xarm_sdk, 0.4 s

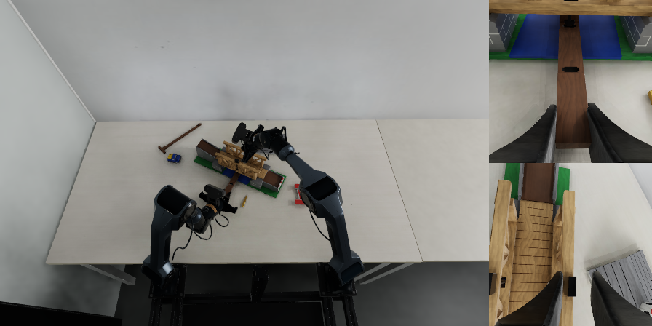R 487 16 151, 44 41 -80, 86 -44 25, 23. L 332 99 22, 77 -39 -51, -45 -89 0, 23. Camera -170 17 1070, 53 0 -85, -1 -100 -1
right.set_servo_cartesian([487.3, 16.2, 151.0, 162.6, -33.2, 72.5])
right.set_gripper_position(194)
left.set_servo_cartesian([331.9, 98.9, 21.8, 179.9, -59.4, -26.6])
left.set_gripper_position(194)

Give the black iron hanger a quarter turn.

right.set_servo_cartesian([487.3, 16.3, 150.9, 162.5, -33.2, 72.4])
right.set_gripper_position(195)
left.set_servo_cartesian([346.9, 91.0, 21.7, 181.2, -59.5, -28.0])
left.set_gripper_position(0)
